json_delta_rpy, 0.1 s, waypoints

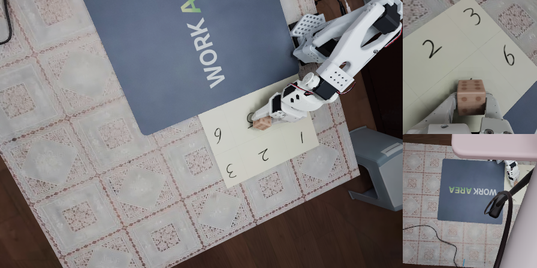R 173 117 45, 42 28 -86, 72 -68 13, 28. Camera 398 -40 622, -15 21 -97, -90 38 22

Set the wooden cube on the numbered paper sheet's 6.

{"arm": {"position": {"x": 33.8, "y": -1.5, "z": 2.4}, "rotation": {"roll": 4.3, "pitch": -4.4, "yaw": -5.2}, "grip": 0.15}}
